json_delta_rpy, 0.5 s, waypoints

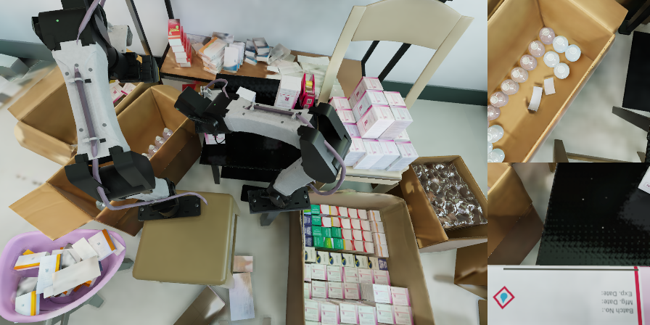R 238 21 145, 57 1 -82, 0 -100 -2, 59. L 278 222 315, 47 -2 -88, 0 -100 2, 94. Camera -202 -8 790, 41 -8 -91, -9 -99 4

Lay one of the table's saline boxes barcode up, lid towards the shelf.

{"right": {"position": {"x": -3.7, "y": -4.4, "z": -24.4}, "rotation": {"roll": -0.9, "pitch": -3.1, "yaw": -9.6}, "grip": 0.19}}
